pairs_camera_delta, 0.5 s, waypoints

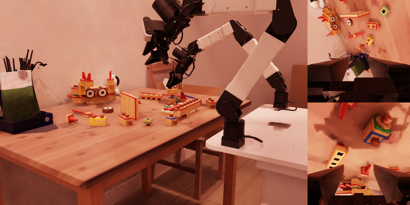R 82 -89 1595, -59 80 11, 11 22 -97, 53. L -23 -152 1012, -55 52 65, 19 84 -51, 41. Camera 334, 0 -98 -21

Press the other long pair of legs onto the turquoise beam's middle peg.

R: position x=-15 y=+4 z=+138 rotation rx=+0.2 ry=+29.4 rz=+10.5 grip=-1 | L: position x=+0 y=+0 z=+0 grip=-1
